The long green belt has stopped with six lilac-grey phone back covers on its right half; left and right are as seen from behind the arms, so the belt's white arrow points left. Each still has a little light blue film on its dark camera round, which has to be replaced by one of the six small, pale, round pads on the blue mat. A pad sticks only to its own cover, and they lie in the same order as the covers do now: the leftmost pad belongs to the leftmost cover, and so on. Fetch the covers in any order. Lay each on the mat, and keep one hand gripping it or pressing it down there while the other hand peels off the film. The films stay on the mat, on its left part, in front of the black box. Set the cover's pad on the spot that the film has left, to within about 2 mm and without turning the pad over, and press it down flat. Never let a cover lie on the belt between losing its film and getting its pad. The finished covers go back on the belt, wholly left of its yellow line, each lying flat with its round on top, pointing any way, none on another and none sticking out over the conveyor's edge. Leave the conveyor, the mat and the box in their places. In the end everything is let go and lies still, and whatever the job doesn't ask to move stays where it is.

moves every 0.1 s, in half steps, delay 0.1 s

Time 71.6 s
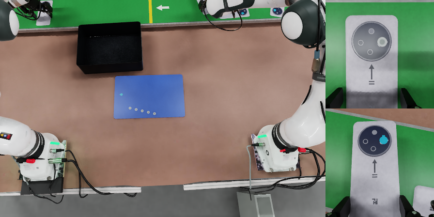C571 R562729467490594532595500530074e605607352 L342740464500599513600500504086e373615355

R473490428500476500490 L501480498
R472486415500472500490 L501466498
R475482412500472500490 L504436495
R478482415502472501490 L505412489500498500500
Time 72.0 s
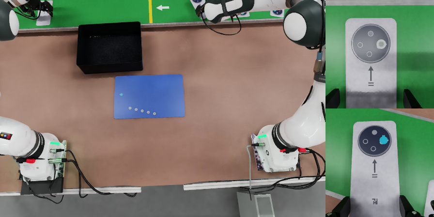C571 R557730459487594531592500538074e605605350 L342739465500599514600500504090e373615355

R487482428502476501490 L505408481
R487484428502474501490 L520406464494492500460
R486486425500474500490 L536412448491486502460
R481488420500472500490 L548438433491480504460
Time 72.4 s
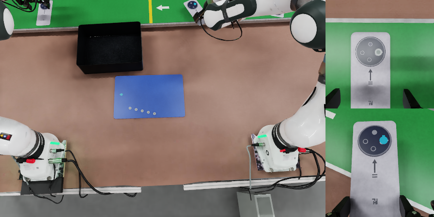C571 R553729449483594529587500549074e607601346 L344726467502599517600497506071e374609351

R478488415500470500490 L558460421490478506460
R477488412502470501490 L559480415490478506469
R479486413502470501490 L556490412490476506474
R481486414502470501490 L552492417492476506489
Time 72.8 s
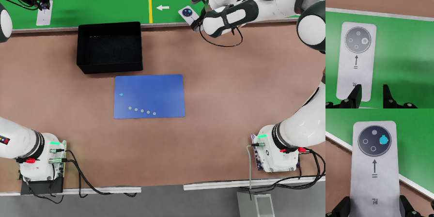C571 R548730439480594527581500559074e608598343 L354722461501599515599497514029e377604345

R481486414502470501490 L549492420494476507500
R481484414502470501490 L549490422495476505500
R480484415501470502490 L549490422495476505500
R480484415501470502490 L548490424495476505500
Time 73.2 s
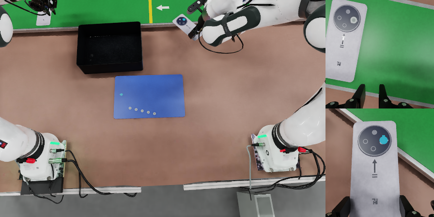C571 R543730428477594524572500569074e609596340 L363722454500599512597497525023e381600340

R480484415501472502490 L548488424496476505500
R482486418501472502490 L550488425496476505500
R480486417501472502490 L550488425496476505500
R480484417501472502490 L550488425496476505500
